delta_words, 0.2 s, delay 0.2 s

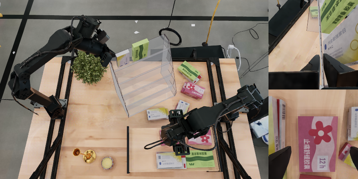R 162 843 148, -17 98 0, -8 -1 100, 78. L -100 735 489, 71 69 13, 42 -27 -87, 3. Camera 1058, -1 92 40, 100 1 0

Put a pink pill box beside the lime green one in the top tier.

R right 1 down 1 near 2 tipnear 1 cw 2 open 1 L right 0 tipaway 0 close 3
